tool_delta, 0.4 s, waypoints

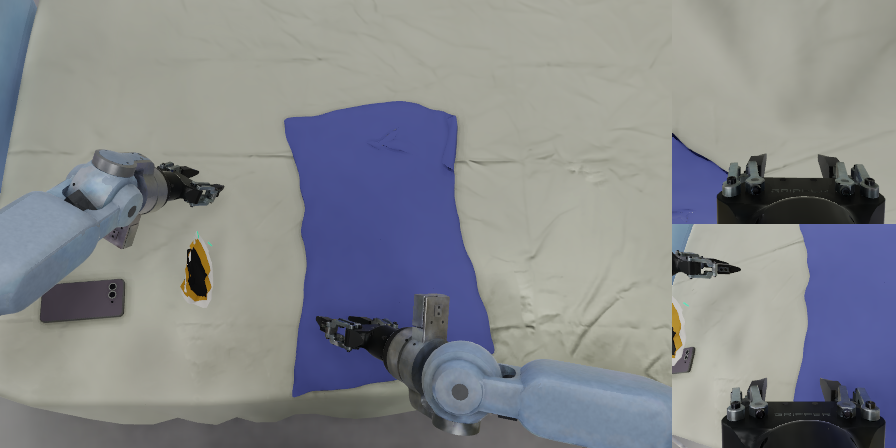R 0 991 209, -52 75 41, 85 52 12, 59. L -235 1050 479, 31 83 46, -85 3 52, 57. Camera 1122, 0 94 35, 100 0 0

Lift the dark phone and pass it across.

R560527467534510522523 L595547428517508535519
